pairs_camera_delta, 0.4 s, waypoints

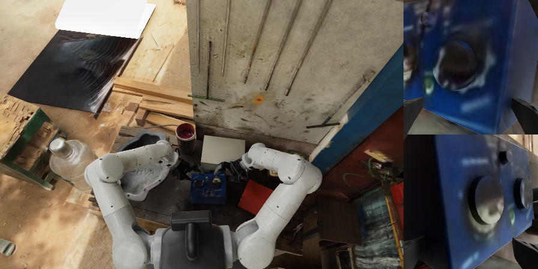R 104 213 1260, -64 49 59, -77 -46 -45, 80. L -30 216 1264, 61 55 57, -79 37 48, 80. Camera 1329, -1 -52 -86

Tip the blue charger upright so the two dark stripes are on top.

R: position x=-6 y=-9 z=-1 rotation rx=+0.6 ry=+0.0 rz=+1.9 grip=-1 | L: position x=+11 y=-13 z=+0 rotation rx=+0.2 ry=+1.8 rz=+0.1
